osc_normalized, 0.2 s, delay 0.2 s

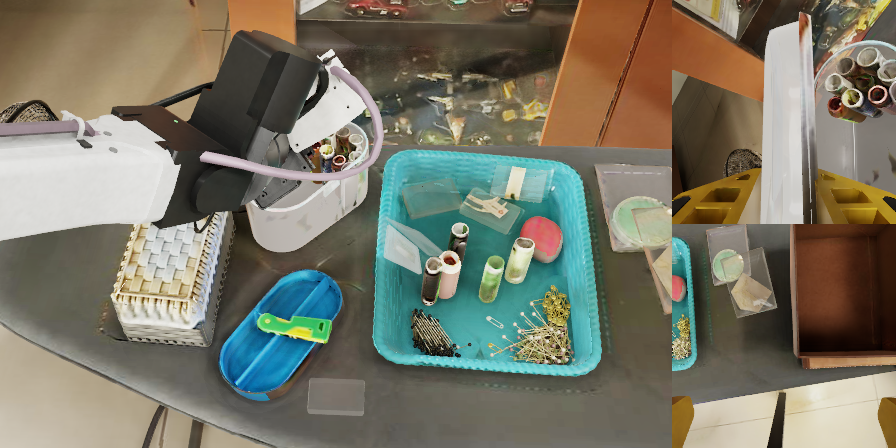R 275 -352 304, 47 1 -88, -1 -100 -1, 94. L 416 163 140, 81 5 -58, -41 -66 -63, 21. Camera -124 -1 709, 60 12 -79, 18 -98 0

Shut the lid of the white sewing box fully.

[0.000, 0.000, 0.000, 0.000, 0.000, 0.000, -1.00, 0.002, -0.005, 0.001, 0.000, 0.000, 0.000, 0.66]
